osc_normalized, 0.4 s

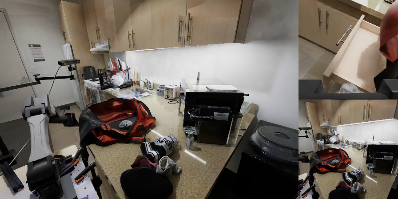R 210 514 177, 85 21 -48, 36 -91 23, 31. Camera 83 -510 689, 63 70 -35, 73 -68 -4

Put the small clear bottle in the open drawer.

[0.379, 0.058, -0.226, -0.008, -0.065, -0.036, 0.50]
